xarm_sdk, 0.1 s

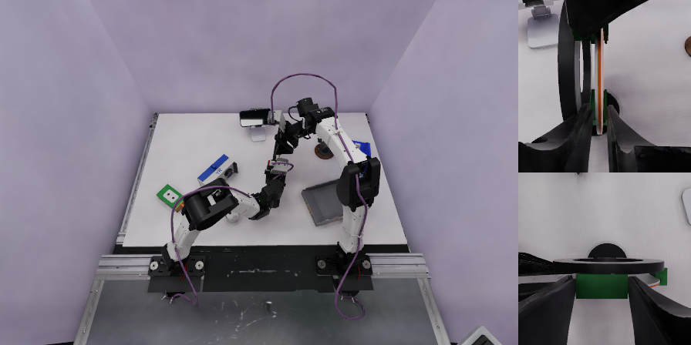R 418 -75 179, 13 72 -68, 98 -18 0, 46. L 370 -73 101, 98 -18 -5, -18 -98 0, 11. Camera -173 11 951, 52 -1 -85, -1 -100 0
right.set_servo_cartesian([418.3, -74.8, 178.6, -179.6, -47.0, 79.1])
right.set_gripper_position(451)
left.set_servo_cartesian([369.9, -73.4, 101.2, 178.9, -87.4, -9.0])
left.set_gripper_position(110)

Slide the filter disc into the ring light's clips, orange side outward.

right.set_servo_cartesian([418.3, -74.8, 178.7, -179.5, -47.0, 79.1])
right.set_gripper_position(279)
left.set_servo_cartesian([356.7, -71.0, 101.5, 176.2, -87.5, -6.2])
left.set_gripper_position(127)
